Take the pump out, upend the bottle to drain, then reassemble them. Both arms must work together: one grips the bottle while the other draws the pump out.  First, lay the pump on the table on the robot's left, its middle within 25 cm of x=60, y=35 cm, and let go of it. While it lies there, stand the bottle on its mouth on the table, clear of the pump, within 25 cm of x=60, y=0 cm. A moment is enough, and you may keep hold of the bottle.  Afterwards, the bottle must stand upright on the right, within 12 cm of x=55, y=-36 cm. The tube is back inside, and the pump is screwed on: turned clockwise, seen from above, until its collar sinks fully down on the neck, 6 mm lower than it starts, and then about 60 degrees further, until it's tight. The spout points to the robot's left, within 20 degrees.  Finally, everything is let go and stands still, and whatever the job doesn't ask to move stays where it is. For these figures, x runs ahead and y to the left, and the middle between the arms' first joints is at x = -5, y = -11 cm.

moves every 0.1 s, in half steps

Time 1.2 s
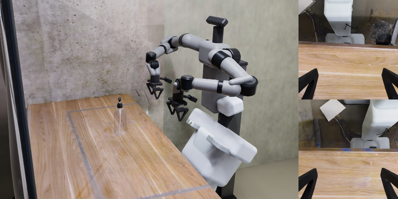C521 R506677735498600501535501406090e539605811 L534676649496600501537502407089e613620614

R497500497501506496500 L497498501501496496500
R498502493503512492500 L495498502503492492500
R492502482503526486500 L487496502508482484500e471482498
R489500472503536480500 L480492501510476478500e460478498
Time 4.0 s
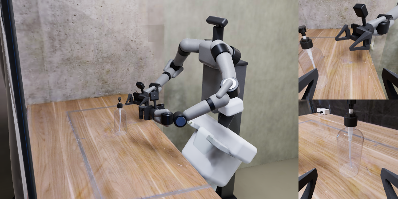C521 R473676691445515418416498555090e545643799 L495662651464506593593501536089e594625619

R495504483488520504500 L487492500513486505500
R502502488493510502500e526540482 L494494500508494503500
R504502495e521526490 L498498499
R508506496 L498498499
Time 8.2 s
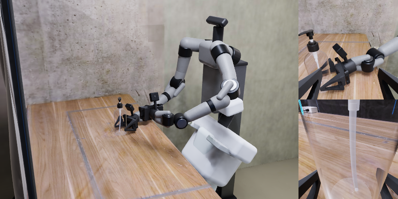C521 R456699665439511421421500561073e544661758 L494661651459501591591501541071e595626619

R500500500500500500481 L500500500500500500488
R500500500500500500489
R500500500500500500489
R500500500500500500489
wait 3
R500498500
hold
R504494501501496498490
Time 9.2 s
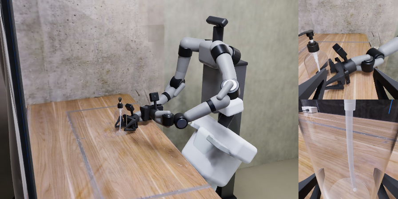C521 R456699665440511421420500561069e544661759 L494661651459501591591501541065e595626619

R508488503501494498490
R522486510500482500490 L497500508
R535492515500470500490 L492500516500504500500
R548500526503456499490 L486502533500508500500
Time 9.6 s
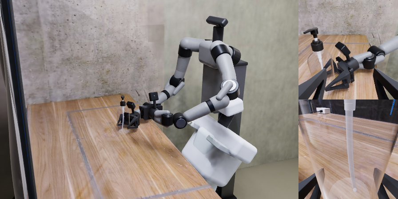C521 R462696666454511412412500547069e543660765 L492661653460500592592501540065e594627620

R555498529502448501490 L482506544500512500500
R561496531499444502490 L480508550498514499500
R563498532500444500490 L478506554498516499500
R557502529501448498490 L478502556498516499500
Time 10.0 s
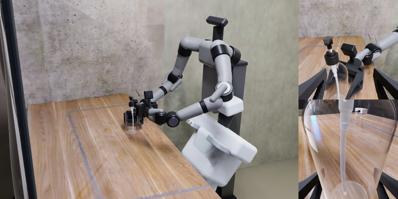C521 R475695671492510401400500508068e540656773 L487661662466499594594501534065e588630623

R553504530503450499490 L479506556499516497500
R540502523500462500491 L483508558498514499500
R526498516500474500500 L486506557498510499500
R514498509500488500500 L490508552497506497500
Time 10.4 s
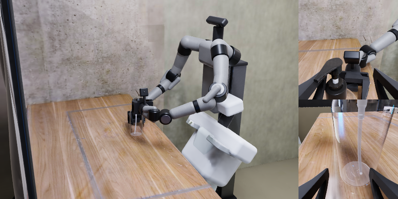C521 R483696675517511402401500483057e538653774 L484661673473499596596501527065e582633627

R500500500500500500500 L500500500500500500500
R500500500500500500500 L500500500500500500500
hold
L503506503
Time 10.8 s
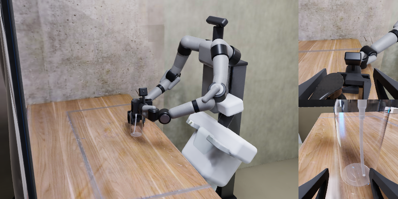C521 R483696675517511402402499483057e538653774 L483661674473498596596501527065e581633627

L501504503
L501504503
R500500500500500500533 L501504503498502499517
R500500500500500500533 L504506501498502499517
R500500500500500500520 L504506501498502499509
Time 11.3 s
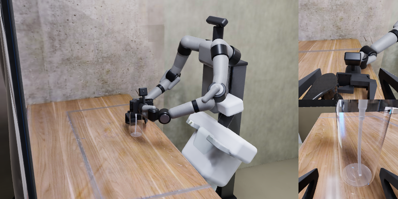C521 R482696675517511402402499483088e538653774 L483661674473498596596501527081e581633627

L502504501
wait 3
R500500500500502500500
R498500499500506500500
R494502500500514500500
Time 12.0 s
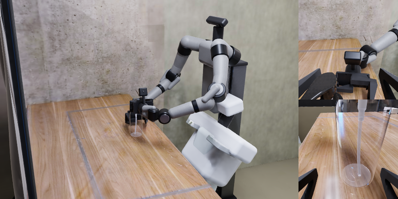C521 R482695674515511402401498485089e538653774 L483661675473499596596501527081e581633627

R490502498500520500500
R496512494501520496500
R498516489501518496500
R499512474501512498500
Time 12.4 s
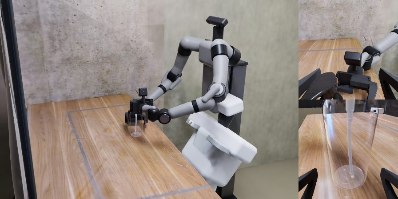C521 R480696673502511401400499498089e540654775 L483661674473499596596501527081e581633627

R502512460501508498500
R503508450
R503508452
R499508461
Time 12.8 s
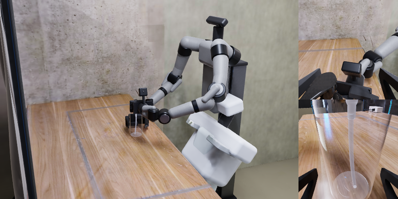C521 R481698665500510401400500500089e540656769 L483661675473499596596501527081e581633627

R496502469
R497500480
R498502489
R498500495
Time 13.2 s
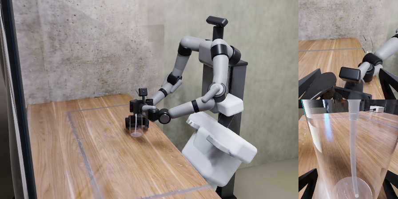C521 R481699662500510401400500500089e539657766 L483661675473499596596501527081e581633627

R497500497
R496498499
R497498497
R497498497
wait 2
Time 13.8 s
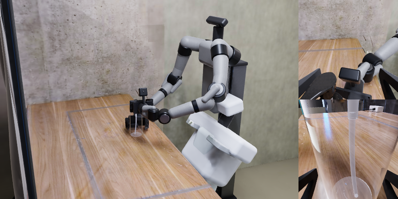C521 R481699662500511401400500500089e539657766 L483661675473499596596501527081e581633627

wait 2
L500500500500500500507
R499500497 L500500500500500500507
R497500497
R495498496
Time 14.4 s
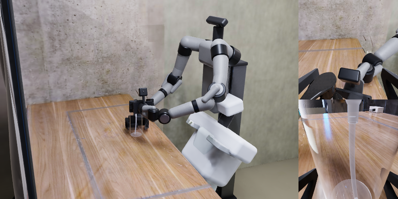C521 R480698661500510401400500500089e539657765 L483661675473499596596501527087e581633627

R496502499500500500469
R498504499500500500469
R500502500500500500481
R501500503500500500489
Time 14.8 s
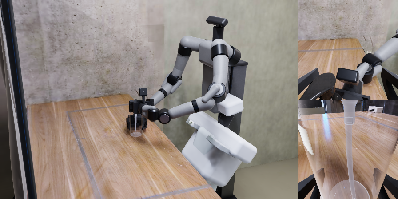C521 R480698661499510401400500501069e539657765 L483661675473499596596501527087e581633627

R502494507500498500489
R504492512500498500489
R506492525500494500490
R510492538501488498490
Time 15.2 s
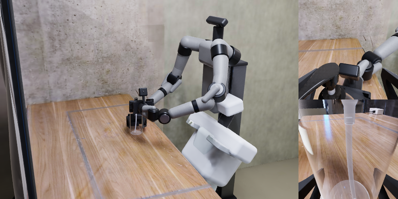C521 R480696663502510401400499498069e539656767 L483662675473499596596501527087e581633628

R511496553503482499490 L501502504
R510498561502480501490 L499504508
R508500554500482500490 L496506516498500499478
R504500546500486500490 L494508521498500499478
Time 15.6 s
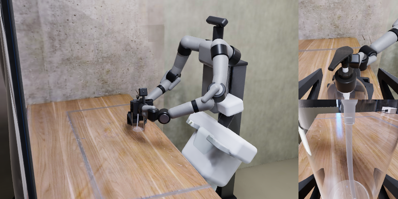C521 R483696672515511402401500485069e538654773 L483663677475500597597500525070e581633628

R502500529500492500490 L492508523498500499489
R499502519 L491506520
R500500511 L491504512
R499500508 L494504504
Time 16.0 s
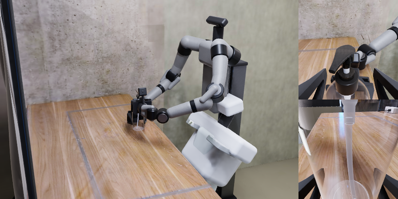C521 R483696674517511402401500483069e538653774 L483664680476500597597501524065e579634629

R499500508 L496502501
R500498506 L494502498
R500498506 L496502499
R500500506 L496500499
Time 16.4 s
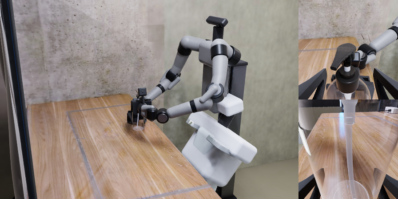C521 R483696675517511402402500483069e538653774 L483664681476500597597500524065e579634629

L496500499
hold
hold
hold
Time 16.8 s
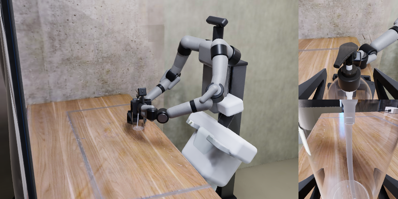C521 R483696675517511402402500483069e538653774 L482664680475500597597500525065e579634629

L497500501500498500460
L494500504500498500460
L496500505500498500467
L497500508500498500488
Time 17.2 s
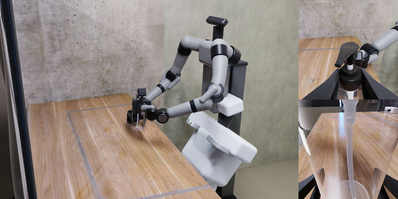C521 R483696675517511402401500483069e538653775 L481664681473501596596500527029e579634629

L498500506500500500490
L499498504500500500490
L501500504502500501490
L501500504
R499500497500508500490 L497498501500492500490
R498500499500518500490 L496496501500484500490
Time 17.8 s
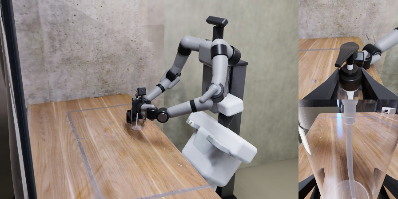C521 R481695676512511401401499487069e538653776 L480663681470501595595501530029e580634629

R503502497500522500490 L500500500500478500490
R510510497501524498490 L503508497501476498490
R510510497501526496490 L504508495503476499490
R506504496501526498490 L502504494502476501490
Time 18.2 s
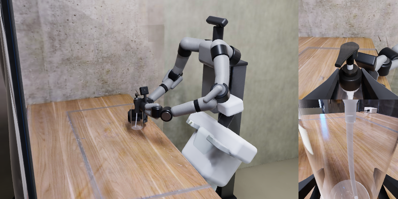C521 R480695676493511401400500507069e542654780 L480663681454500589589501546029e585633626

R505504498500520500490 L504504495501480498490
R507504498500516500490 L503506497501486498490
R508504496503508499490 L504506495498494499490
R508504496 L503506497
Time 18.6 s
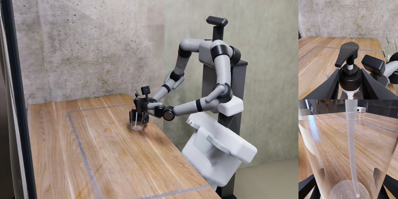C521 R480695676483510402401501517069e545655782 L480663681448500585585501552029e587633625

R508502496 L503506497
R506500496 L503504499
R506500496 L503504499
R506500496 L501504496
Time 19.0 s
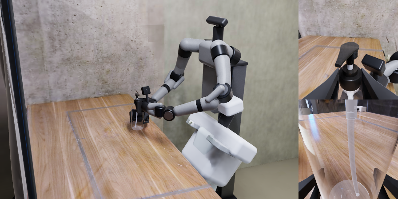C521 R480696676484511402401501517069e545655782 L480663681448500585585501552029e588633625

R505500498 L501502498
R503498497
R503498497
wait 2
R503500499499506502490 L501500498500492500490
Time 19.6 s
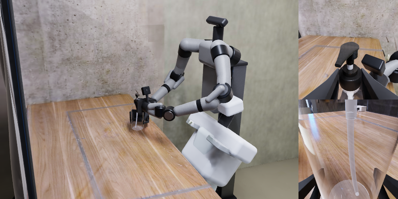C521 R480696676483512402402500517069e545655782 L480663681447500585585501553029e588632625

R501500498499514502490 L501498498500486500490
R503500499498522499490 L501498496501480498490
R503502499499528497490 L501498496501476498490
R502504501501532498490 L501498496501472498490
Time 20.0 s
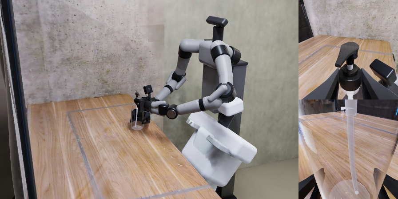C521 R479695676466511407406499534069e548657783 L480662681434499576576501566029e591632623

R501506503501532498490 L501500496500472500490
R501506503501526498490 L499500496500478500490
R500506500499520497490 L498500495500484500490
R501504498498510499490 L498498495498492499531
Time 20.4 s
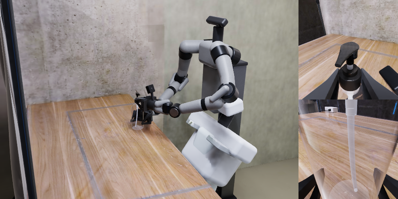C521 R480695676452511413413499549069e552659783 L480662680425499566566501575033e594632623

R503506499 L497498497498496499531
R499506504 L499498497500500500522
R493502506
R492502505
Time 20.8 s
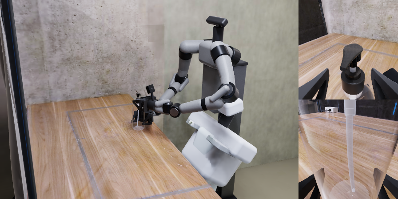C521 R481695676451510413413500549069e552660782 L480662680424500565565501576059e594632623

R495504502
R495502502
R497502503500498500490 L500498500500504500500
R499502502500494500490 L500498500500508500500
R502502501502478501490 L499500502500518500500
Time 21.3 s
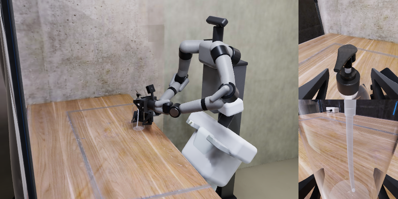C521 R481696675455510411411500545069e551660782 L481663681427500569569500573059e593632623

R503500499500464500490 L496500499500528500500
R494496504502460501490 L492494497500532500500
R494494504501460503490 L493488502501534503500
R499494502501458503490 L495490502501534503500
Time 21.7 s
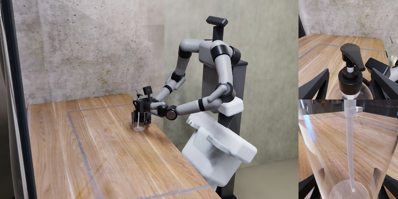C521 R483697675482511402402500518069e546656782 L481664681445501584584500555059e589632624

R497496503502460501490 L497494503502534501500
R497488497497460501490 L497492503502534501500
R498486495497462501490 L495490502502534501500
R498488495497474501490 L494492504502522501500
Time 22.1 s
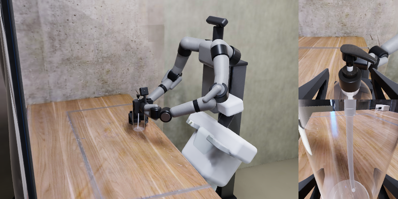C521 R483697676509512401400500491069e540654778 L482664681466501594594500534059e583633627

R496488494497486501490 L494492504501512503500
R498490495498494499490 L497494503502506501500
R497492497 L494496498
R496494499 L496494499
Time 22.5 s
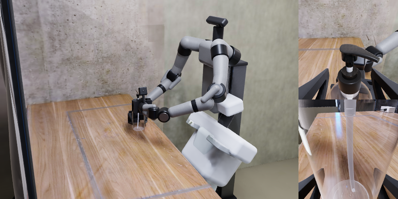C521 R483696676513511401401500487069e539653776 L482663682469500595595500531059e581633628

R496496499 L496494499
R496494499 L496496499
R496496499 L496496499
hold
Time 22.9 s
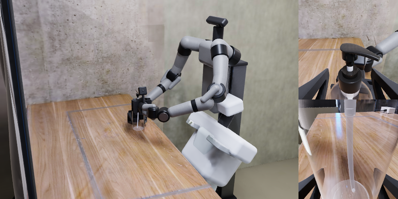C521 R483696675513511401401500487069e539653776 L481663681469500595595500531059e581633628

hold
hold
hold
L500500500500500500460
L497500501498500499460
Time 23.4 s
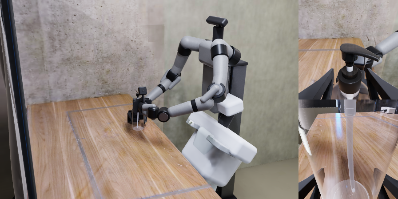C521 R483696675513511401401500487069e539653776 L481663681470500595595500530037e581633628

L497500501500500500474
L497500501499500502490
L500500500499500502490
L500498500500500500490
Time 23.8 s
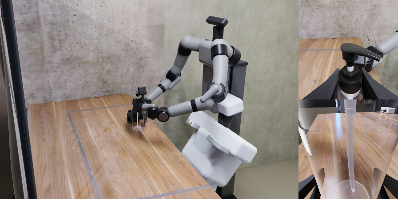C521 R482696675513511401401500487069e538653776 L481663681470500595595500530029e581633628

L500490500
L500482500
L500458500
L501442498
L498426495
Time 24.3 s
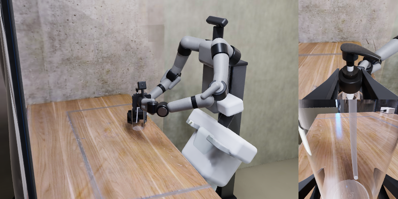C521 R482696675513511401401500487069e538653776 L481653681470499595595500530029e582629626

L501424496
L504420499
L503418499
L504420501
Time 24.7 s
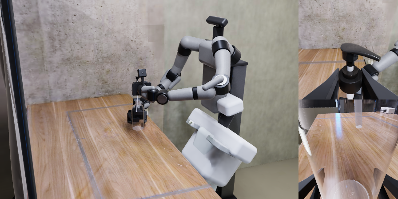C521 R482696675513511401401500487069e538653776 L481636681470499595595500530029e584620621

L504420501
L505422498496498499490
L505426491494498500490e516460487
L509444463482496496490e525450484
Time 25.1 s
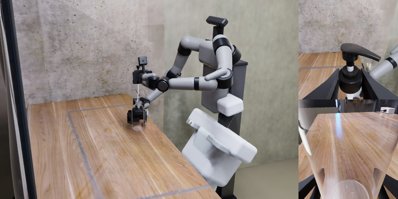C521 R482696675513511401401500487069e539653776 L482622681471503596596500529029e586611618

L516462438473496492490
R500488500501508504490 L523500408460494487490
R498476499499514508490 L528526395452496487490
R493456502499526519490 L524564394449496483490
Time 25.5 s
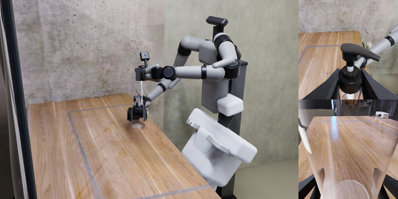C521 R481690674505509401400495494069e539652779 L486622664470531590595501531029e592599616

R488454509503538527490 L519588396449496483490
R493450508505538544490 L517604406449498481490
R488454509509536557490 L520616411450498480490
R486462508514530567490 L517614413449496481490
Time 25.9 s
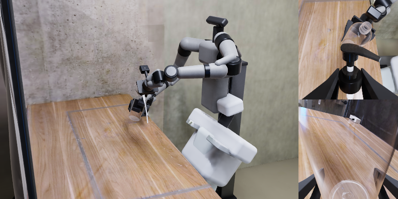C521 R479679674476509403410461519069e542651786 L489643644473565571594502533029e592596616

R485466505517526575490 L514610420451498482490
R484468503523524577490 L514608422451500482490
R485464501526524575490 L514610420452500480490
R485464501528522574490 L514610420452500480490e476530506
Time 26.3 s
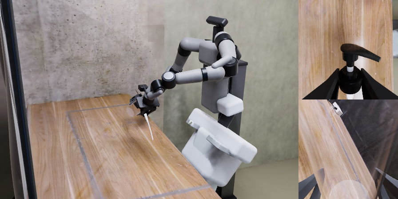C521 R476673673455507411447418520069e542650787 L492665626483589543594502534029e589599617

R482462502532522576490e510510497 L514610420451498482490e474536507
R488470504536518577490e512512496 L513610424453498483490
R495482502537514573490 L517616423454498481490
R503494499541508575490 L511610440462500486490
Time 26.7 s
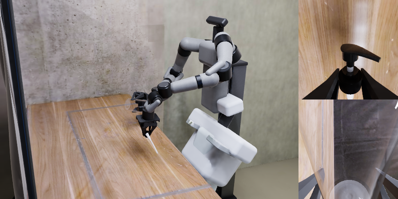C521 R475669674443503418499400497069e543650786 L495685609494599511594502534029e583605620

R498494499544504578490 L506600455470500489490
R492492504546506579490e492494497 L503584475483500494490
R494494504548506579490e495496496 L502574494492500497490
R499504502549508575490 L501556503
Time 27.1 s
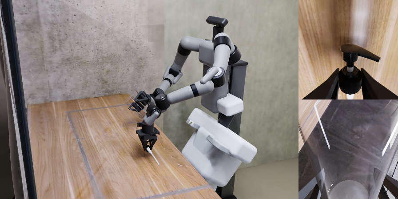C521 R474668674440496420552422465069e540648786 L496701604500600500594500535029e577612623

R502510501550508574490 L499542502
R497498501548510573490 L496522501
R493494502550512574490 L494512498
R497506501543510563490e402370454 L494504498497502503533
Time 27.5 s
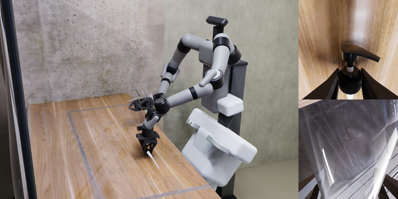C521 R477672673437494423575470441069e534641783 L496705604500600500594500535033e576615624

R485502507537508556490 L496502499497502503533
R468488505524506545490e433396416 L500488500497502501524
R473482488511502529490e467450433 L501472498499502502505
R492504486502500511490 L503450497
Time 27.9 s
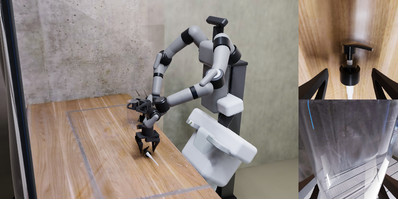C521 R473674675436489424576500436069e522623770 L496702605498600500594501534061e577614624

R505526491 L503432491
R502522501 L501430492e523472485
R502516501e497498473 L504442495e520478486
R503508497e494488470 L507468494
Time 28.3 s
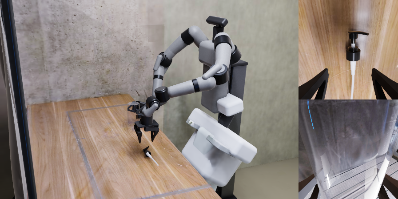C521 R473676674436489424577500436069e522625766 L494689604497600500594503534061e580608621

R502506494 L511488493
R501506498 L509498499
R501506504 L508502503
R501506504 L508504501
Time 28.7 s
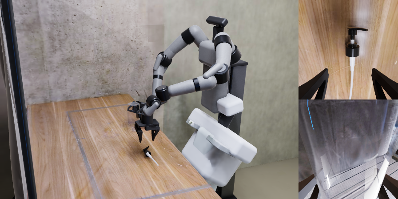C521 R474676674436489424577500436069e522624765 L495688603497600499594503534061e581607621

R499506504 L508506501
R499506504 L508506501
R499504504 L506504502
R499504502 L504502501
R499504502
R501504503
R499504502
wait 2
R499504502 L499510502496500499500
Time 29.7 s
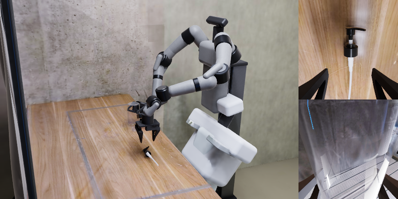C521 R474676674436489424577500436069e522624764 L496689604498600499594502534061e581607621

R499504502 L499518502494498498500
R499504502 L497538508489500496500
R499504502 L491552512486502497500
R499504502 L493570514489500496500
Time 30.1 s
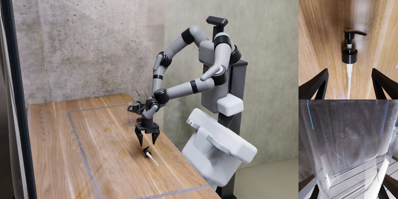C521 R474676674436489424577500436069e522624764 L496695605502600492594501535061e578610623

R499504502 L495572509488500498500
L495558502492500499500
R499504502 L495544502
L492526497
